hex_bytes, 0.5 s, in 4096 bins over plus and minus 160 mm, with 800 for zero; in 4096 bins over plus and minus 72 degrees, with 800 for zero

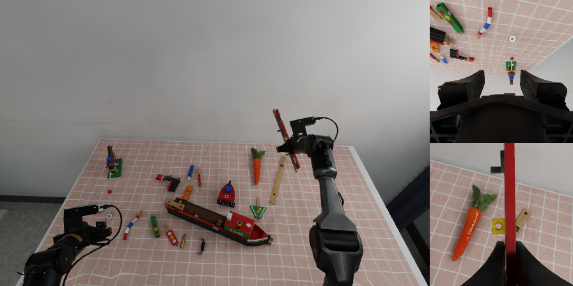R 284 627 608, -4 73 68, 97 -12 19, 7. L -373 674 309, -11 72 68, -99 -1 -16, 54. Camera 890, 0 71 70, 100 0 0

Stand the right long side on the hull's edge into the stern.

A4B2AE5268D98CA67BFFF800800800800800800725
